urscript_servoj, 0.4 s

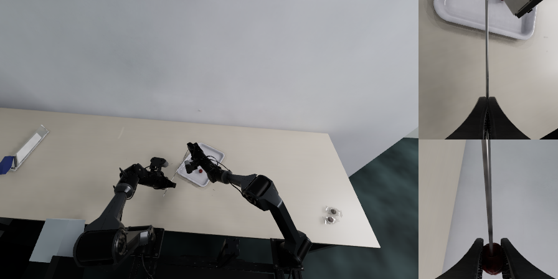R joints 49 136 -87 14 -40 -103, 439 171 144, 75 66 -6, 3 6 100, 15. L joints 7 68 -36 -31 56 37, 216 237 141, 25 -39 -89, -28 -91 32, 1. Camera -116 30 919, 62 4 -79, 7 -100 1
servoj([0.8553, 2.3786, -1.5224, 0.2375, -0.6906, -1.7920]) # right
rq_move(216) # right
servoj([0.1309, 1.1902, -0.6362, -0.5447, 0.9859, 0.6538]) # left
rq_move(252) # left

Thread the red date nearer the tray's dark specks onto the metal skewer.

servoj([0.8691, 2.3735, -1.5055, 0.2552, -0.7052, -1.8009]) # right
rq_move(231) # right
rq_move(255) # left
